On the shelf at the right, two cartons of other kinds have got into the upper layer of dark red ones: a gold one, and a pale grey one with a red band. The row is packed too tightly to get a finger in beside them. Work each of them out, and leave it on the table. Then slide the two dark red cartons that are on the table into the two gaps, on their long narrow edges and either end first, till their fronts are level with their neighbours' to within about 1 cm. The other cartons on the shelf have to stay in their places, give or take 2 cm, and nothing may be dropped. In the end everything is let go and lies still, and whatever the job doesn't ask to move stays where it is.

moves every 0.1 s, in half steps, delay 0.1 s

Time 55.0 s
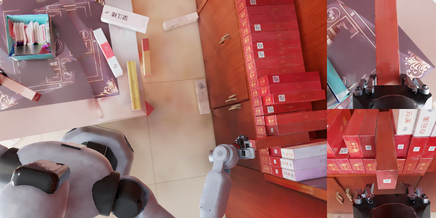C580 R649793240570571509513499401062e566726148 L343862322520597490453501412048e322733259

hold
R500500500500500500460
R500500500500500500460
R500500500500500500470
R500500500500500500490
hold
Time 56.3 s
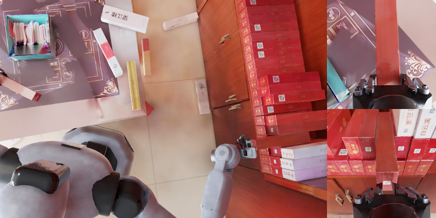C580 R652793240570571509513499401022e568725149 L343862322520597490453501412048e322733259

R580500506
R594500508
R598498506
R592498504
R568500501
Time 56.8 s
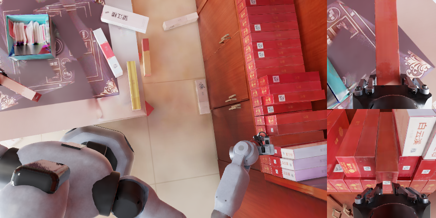C580 R672793243570571510514500401022e575722158 L343862322520597490453501412048e322733259

R546500499
R521502498
R509498500
hold
hold
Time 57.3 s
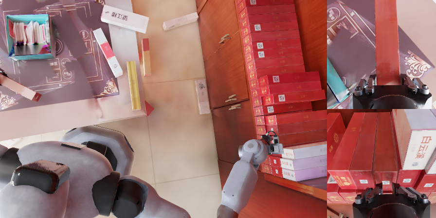C580 R680793243570571509513499401022e578719163 L343862322520597490453501412048e322733259

hold
R481496498500500500540 L519496502500502500490
R460494496500500500540 L538490503
R417494496502496499540 L579478509499506498490
R385494496502492499533 L607470512499508498490
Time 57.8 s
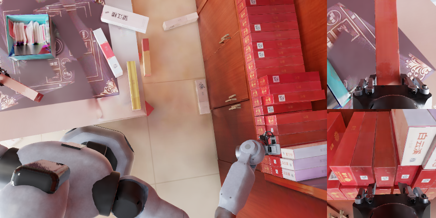C580 R675792242571570508512499401058e575721159 L347861322519598489453500412048e322733259

R365506509504482498522 L633466517503510496490
R361512522504474495511 L638464514501510497490
R357526524504470495500 L638462514501510497490
R357530529504466495500 L640462518503510496490e529550521
R358534526504466495500e436506445 L636462515502510499490e535554525
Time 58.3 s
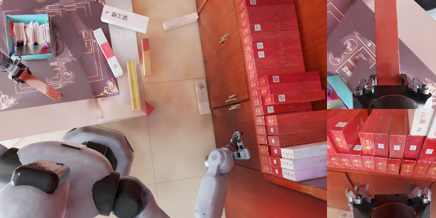C580 R643794245571567523531501405085e561726143 L378853325518597487447499415047e326738264

R358534526504466495500e439502451 L639462516503510496490
R357536524505466497500 L637460517503510496490
R357536524505466497500 L633462514502510499490
R358536521504466495500 L635462514501510497490
R357536524503466496500 L635462514501510497490
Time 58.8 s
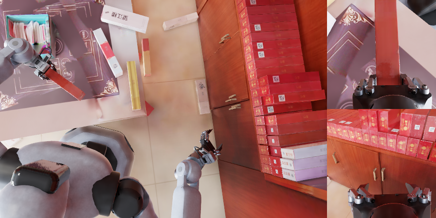C580 R609802252564560548558502419085e549724132 L411844327518597486441499420047e338750273

R358536526501466497500 L632462515502510499490
R360534529501462497500e493492495 L633462514502510499490e578506572
R360530534502460499500e503498501 L632464515502508499490e580494576
R365528536500460500500 L626464518502508499490
R364524546497456499500 L622468514500508500490
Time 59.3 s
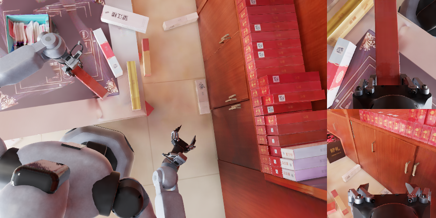C580 R574809260547556568582499443085e548721131 L444835330518597485435500424047e357755289

R366520549496454497500 L614470516500508500490
R371514555495450498500e548516541 L585476512500506500490e567470551
R376512560493448499500e552522549 L557484511e543460543
R387504565495450498500 L520494512
R393500567493448499500 L507498505
